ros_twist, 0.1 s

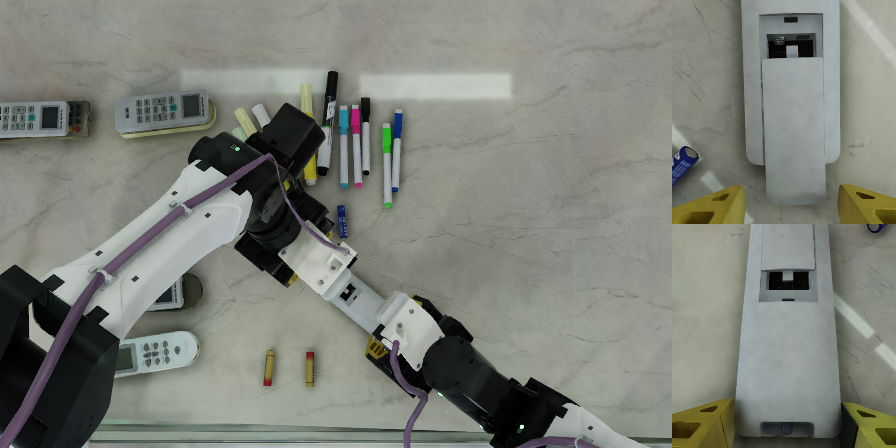R 186 -58 14, 48 57 -67, 77 -64 0, 44. L 273 46 33, -23 -30 -93, -77 64 -2, 40. Camera 151 -1 847, 20 1 -98, 0 -100 -1

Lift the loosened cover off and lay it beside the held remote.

right_twist: {linear: {x: 0.000, y: 0.000, z: 0.000}, angular: {x: 0.00, y: 0.00, z: 0.00}}
right_gripper: {position: 0.034}
left_twist: {linear: {x: 0.000, y: 0.000, z: 0.000}, angular: {x: -0.04, y: 0.05, z: -0.05}}
left_gripper: {position: 0.040}
